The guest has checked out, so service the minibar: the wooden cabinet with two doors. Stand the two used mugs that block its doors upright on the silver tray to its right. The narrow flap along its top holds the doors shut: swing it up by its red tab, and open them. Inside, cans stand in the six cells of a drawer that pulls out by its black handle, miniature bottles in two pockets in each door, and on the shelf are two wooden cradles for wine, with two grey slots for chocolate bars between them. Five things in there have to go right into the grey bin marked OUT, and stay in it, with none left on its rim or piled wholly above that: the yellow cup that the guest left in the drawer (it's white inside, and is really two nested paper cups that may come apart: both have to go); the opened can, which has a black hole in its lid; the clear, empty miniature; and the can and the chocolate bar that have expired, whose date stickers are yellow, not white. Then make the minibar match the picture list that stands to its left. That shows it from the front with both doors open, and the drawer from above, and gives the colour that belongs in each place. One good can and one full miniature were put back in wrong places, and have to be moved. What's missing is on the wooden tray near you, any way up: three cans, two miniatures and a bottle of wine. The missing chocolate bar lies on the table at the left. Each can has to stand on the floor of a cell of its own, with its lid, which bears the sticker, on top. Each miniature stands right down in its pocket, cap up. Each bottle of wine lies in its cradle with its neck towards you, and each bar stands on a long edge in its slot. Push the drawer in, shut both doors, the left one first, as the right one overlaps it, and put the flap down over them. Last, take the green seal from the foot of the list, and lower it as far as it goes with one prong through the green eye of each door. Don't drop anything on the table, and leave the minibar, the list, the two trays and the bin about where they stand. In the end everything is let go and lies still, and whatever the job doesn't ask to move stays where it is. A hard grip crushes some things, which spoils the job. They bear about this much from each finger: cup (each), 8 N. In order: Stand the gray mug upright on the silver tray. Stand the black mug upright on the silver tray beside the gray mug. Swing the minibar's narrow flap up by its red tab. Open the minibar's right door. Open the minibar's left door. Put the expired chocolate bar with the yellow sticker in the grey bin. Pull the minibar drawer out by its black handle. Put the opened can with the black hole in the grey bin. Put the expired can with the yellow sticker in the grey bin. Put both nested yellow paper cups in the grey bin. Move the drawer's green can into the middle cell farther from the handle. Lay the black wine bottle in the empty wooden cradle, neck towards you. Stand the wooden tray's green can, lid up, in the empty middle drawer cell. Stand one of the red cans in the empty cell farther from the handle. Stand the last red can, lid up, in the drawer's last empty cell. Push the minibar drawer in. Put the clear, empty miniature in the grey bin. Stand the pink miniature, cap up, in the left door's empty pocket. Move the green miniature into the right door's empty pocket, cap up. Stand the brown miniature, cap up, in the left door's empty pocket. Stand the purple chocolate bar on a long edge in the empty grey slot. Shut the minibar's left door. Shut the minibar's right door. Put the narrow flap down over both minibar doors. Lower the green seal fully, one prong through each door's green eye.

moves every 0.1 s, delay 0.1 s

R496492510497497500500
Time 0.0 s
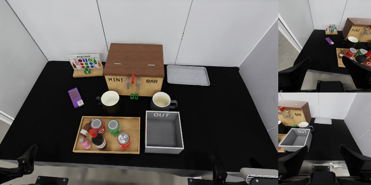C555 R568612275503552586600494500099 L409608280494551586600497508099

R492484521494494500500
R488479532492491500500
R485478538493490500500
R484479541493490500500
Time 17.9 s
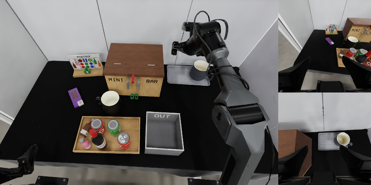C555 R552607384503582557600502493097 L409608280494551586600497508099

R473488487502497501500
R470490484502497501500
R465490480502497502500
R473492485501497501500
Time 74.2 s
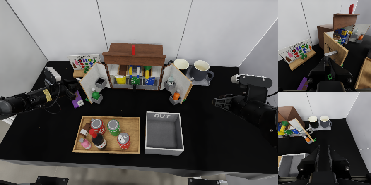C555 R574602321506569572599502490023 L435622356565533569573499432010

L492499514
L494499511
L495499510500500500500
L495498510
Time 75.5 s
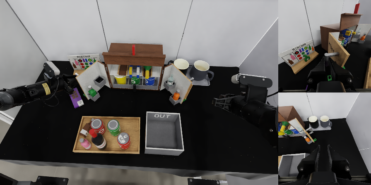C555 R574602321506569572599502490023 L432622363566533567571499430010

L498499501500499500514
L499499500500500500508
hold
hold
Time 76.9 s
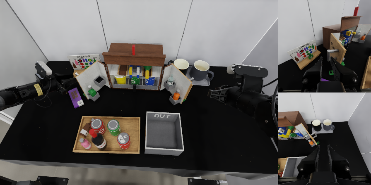C555 R569597327504568573600503492023 L425619360564532570573501432023

R483497521 L489489495504495502500
R481498520498500501500 L489489501504493503500
R476499522 L488488507505490505500
R469498526497500501500 L486485511507487506500
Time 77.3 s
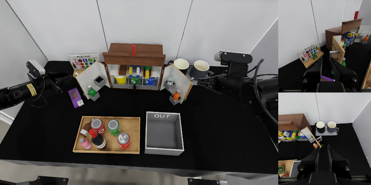C555 R561594335501569572600504495023 L421614359559531575577506436023

R479500519 L490489508505490504500
R478502518 L490489507504490504500
R473504519498500500500 L489488507504489504500
R466505522497500500500 L486485508505487505500
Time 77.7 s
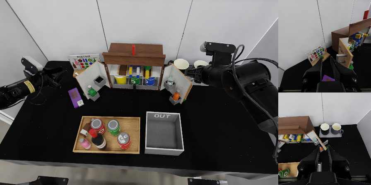C555 R552593342499570571600505496023 L417610362549528583583514446023

R477505516 L490489506504490504500
R476507514 L489489504503489503500
R472509515498500500500 L487487503503488504500
R465510518 L484485503504486504500
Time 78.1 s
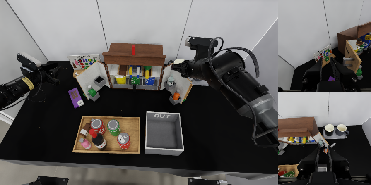C555 R542594348498571570600506497023 L414605365538526589588520457023

R475509513 L488490501502489503500
R475511511498501499500 L488490499501489503500
R471512511 L486490498501487502500
R464514513497501499500 L483487497501485503500
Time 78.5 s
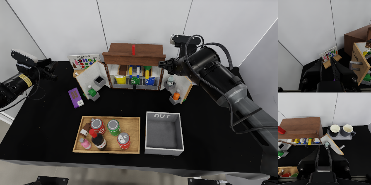C555 R532596353497572569600506497023 L409600366525524594592525469023

R474512509 L488491497501489502500
R475514508 L488493494499489501500
R472515509 L487493491498488501500
R466517511 L485491489497485501500
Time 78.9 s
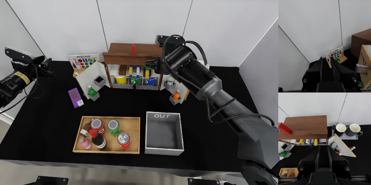C555 R522599356497573568600507497023 L405596366512523597594527482023

R462519510500501497500 L484493483495483499500
R462520509500501497500 L484495478493483498500
R471516507 L487498480493486498500
R474515507501501497500 L492504473490487496500
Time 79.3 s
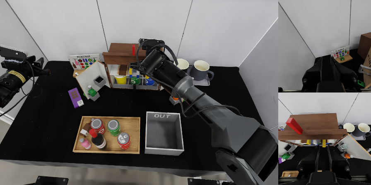C555 R509604359498573568600505498023 L400593361495527596596527497023

R475514508502501497500 L496508467487487493500
R476514509503501497500 L504512460483489490500
R477513509504501497500 L511518456481492489500
R486510507503502497500 L513516467485496491500
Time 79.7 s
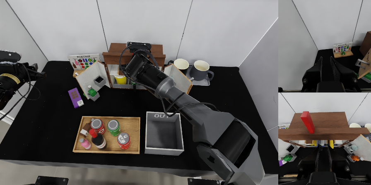C555 R499608361499572570600503498023 L399594351484540590598521508023

R487508507503502498500 L516515469486500492500
R487508508504501498500 L520516468486502492500
R489507507503501498500 L522514470487503492500
R489507506503501497500 L523513471487504493500
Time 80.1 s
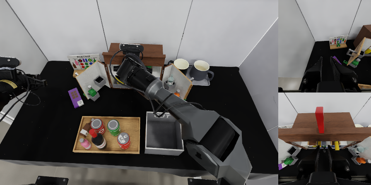C555 R494610364500569572600502497023 L403598341487555583599513507023

R490506506504501498500 L522512473488505494500
R491505505504501498500 L521510476490505494500
R493505505503501498500 L519508480492505495500
R495504505 L515506484494504496500
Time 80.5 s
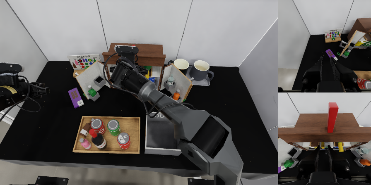C555 R491612365502566575600501497023 L409601333494565576600506503023

R498504504 L513505486495504497500
R500503502 L511504488496504497500
R501503502 L510504489496504498500
R501503502 L510504490496504498500
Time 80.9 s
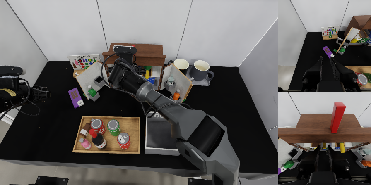C555 R490612366502565576600500497023 L412602330498568573600502500023

R501503502 L509504490496503498500
R501503501 L510504490496503498500
R501502500 L509503491497503498500
L507502494498503499500
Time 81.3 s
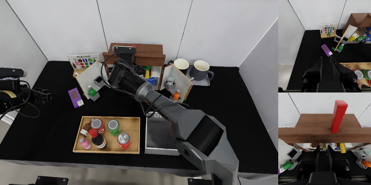C555 R490612366502565576600500497023 L414603327501571571600500498023

L505501496
L504501497
L503501497
L503501497
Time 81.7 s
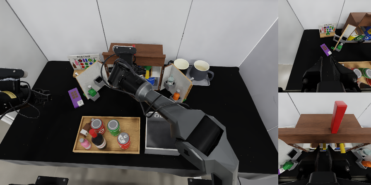C555 R490612366503565576600500497023 L415603327502571570600500497023

L503501497
L502501498
hold
hold
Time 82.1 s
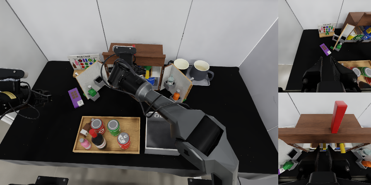C555 R490613366503565576600500497023 L415603326503572570600500496023

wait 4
R500507506
R501515511
R501520514500501500500
R501521514
R501518513
R501513511
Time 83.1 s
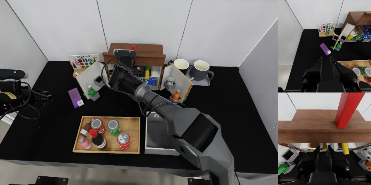C555 R490618368504566575600499496023 L415603326503572570600500495023

R501510510
R501509509
R501508508
R501505506
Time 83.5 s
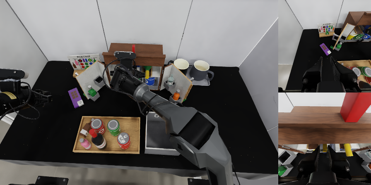C555 R490622370504566575600499496023 L415603326503572570600500495023

R501503505
R501501504501500500494
R501501505501500500494
R501501504501500501488
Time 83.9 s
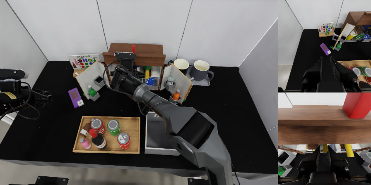C555 R490623370504565576600499496019 L415603326503572570600500495023

R501501504500500501490
R501501503500500501492
R501500503500500500493
R501500502500500500495
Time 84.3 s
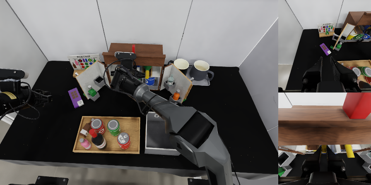C555 R490623371504565576600499496012 L415603326503572570600500495023

R501500502500500500495
R500497498500500500504
R500495495
R500495495
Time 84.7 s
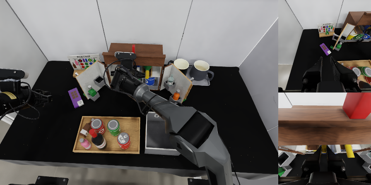C555 R490623371504565576600499496012 L415603326503572570600500495023

R500496495
R500496496
R500496496
R500496496
R500496496
R500496496
R500496496
R500496497
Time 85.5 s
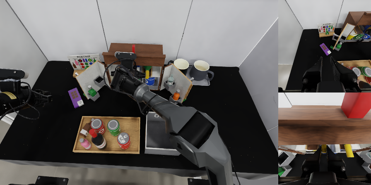C555 R490623371504565576600499496012 L415603326503572570600500495023

R500497498
R500498499
hold
hold
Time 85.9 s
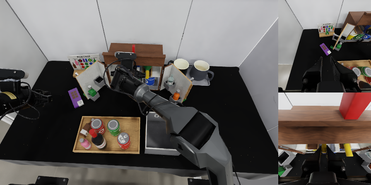C555 R490622370504565576600499496012 L415603326503572570600500495023

hold
R499499489
R498499477
R498499467
R498499463
R498499462
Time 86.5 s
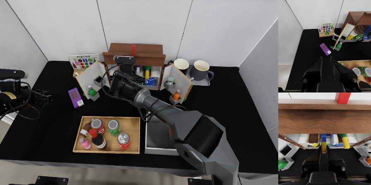C555 R490622362504566575600498496012 L415603326503572570600500495023

R499499463
R498498465499499502500
R498497468496498504500
R499495471494497506500
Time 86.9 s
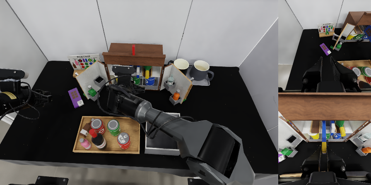C555 R489621350503566575600500497012 L415603326503572570600500495023

R499495472492496507500
R501494474491496508500
R504493474491496508500
R511490474491497510500
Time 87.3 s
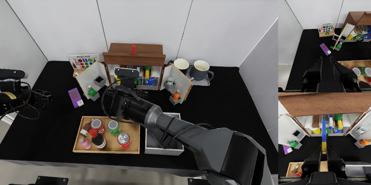C555 R490618340496572569600507498012 L415603326503572570600500495023

R518487473491498511500
R525486475492499511500
R530486479493501511500
R531488481494502510500
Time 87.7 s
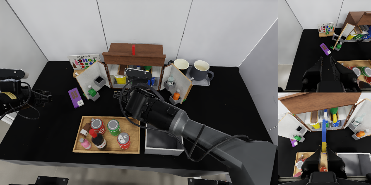C555 R497612330487577562598519497012 L415603326503572570600500495023

R531492480494503510500
R531494479494503510500
R532496478494504510500
R520498487496502507500
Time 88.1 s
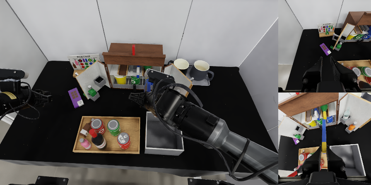C555 R508609322481580558595529491012 L415603326503572570600500495023

R519500484495502507500
R521503479494502508500
R527505473493503510500
R526509470492504512500
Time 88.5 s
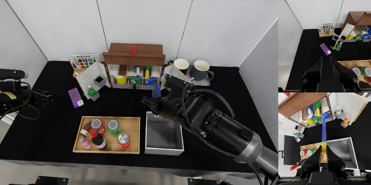C555 R516608315476581554592537485012 L415603326503572570600500495023

R523513468491504512500
R520515467491504512500
R516520470491504511500
R514525472490504509500
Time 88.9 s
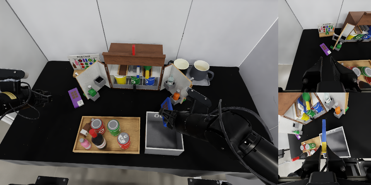C555 R525612303468582548585547476012 L415603326503572570600500495023

R509522480492502506500
R504521489495501504500
R500522496498501503500
R498525501
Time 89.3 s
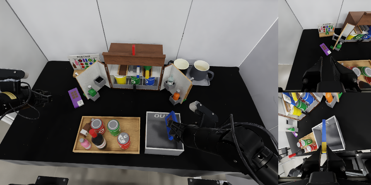C555 R529619295465584541582549469012 L415603326503572570600500495023

R497526504
R496526505
R496525506
R496517506
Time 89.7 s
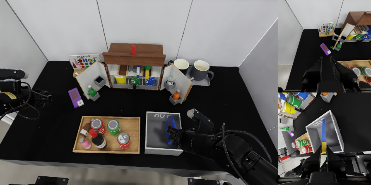C555 R530628294465584541581549469012 L415603326503572570600500495023

R496516506
R496515506
R497516506
R497512506
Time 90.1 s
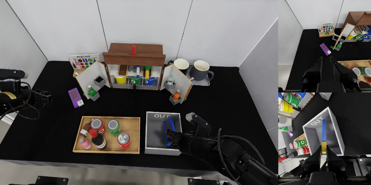C555 R529633294464583542581550470012 L415603326503572570600500495023

R497511506
R497510505
R497511505
R497511505
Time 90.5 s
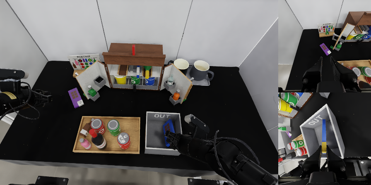C555 R529636295464583542581551470012 L415603326503572570600500495023

R497511505
R497509505
R498506505
R498504505
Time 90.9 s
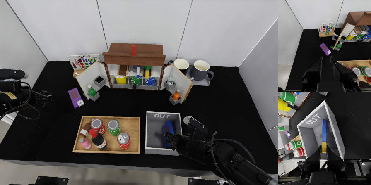C555 R529639295464583542581551470012 L415603326503572570600500495023

R498502505
R498502504
R498502504
R498502504
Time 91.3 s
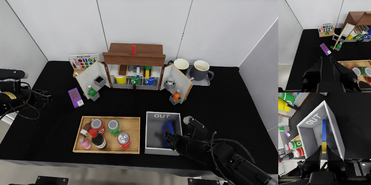C555 R529639295463583542581551470012 L415603326503572570600500495023

R498502504
R499501502
hold
hold
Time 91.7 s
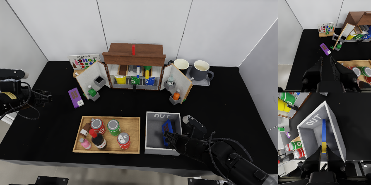C555 R529640296463583543580551470012 L415603326503572570600500495023

hold
R500500500500500500514
hold
R500500500500500500496
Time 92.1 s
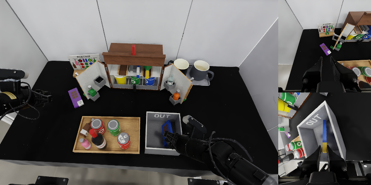C555 R529640296463583543580551470020 L415603326503572570600500495023

R500500500500500500489
R500501499499500499494
R500501500
R500500500
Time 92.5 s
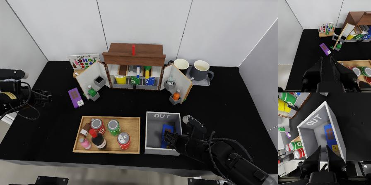C555 R529640296463583543580552470014 L415603326503572570600500495023

hold
R500499500500500500509
R500499500500500500509
R500499500500500500505
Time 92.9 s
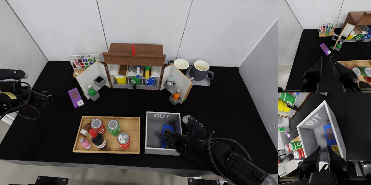C555 R529640296463583543580551469019 L415603326503572570600500495023

hold
hold
hold
R505488496
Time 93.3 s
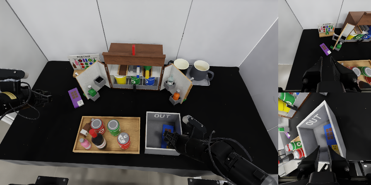C555 R529640296463583542580551469022 L415603326503572570600500495023

R511477492501500501500
R513471498501499497500
R512468506503498494500
R505474520504497491500
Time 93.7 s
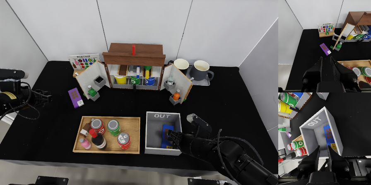C555 R531634295465584542581550469022 L415603326503572570600500495023

R500481530505497489500
R495487537505497488500
R491492540505497487500
R489494538505497488500
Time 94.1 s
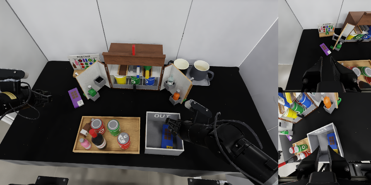C555 R531627305473585545587542474022 L415603326503572570600500495023

R486496538506496489506
R484496538507496490506
R482496540507496490500
R486497528506497493500
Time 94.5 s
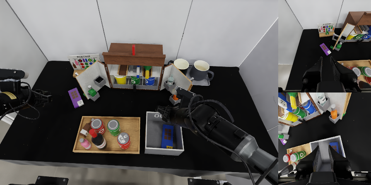C555 R527626318483586548593530478027 L415603326503572570600500495023

R484498528506496494500
R481500531507496493500
R476500537508495492500
R472501538509494492500
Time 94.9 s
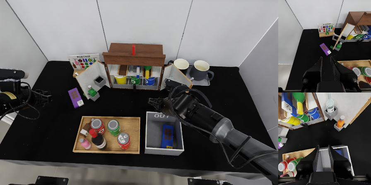C555 R523627328489585552596522483027 L415603326503572570600500495023

R471502537509494492500
R470503536508494493500
R468505534508494493500
R467507532509493493500
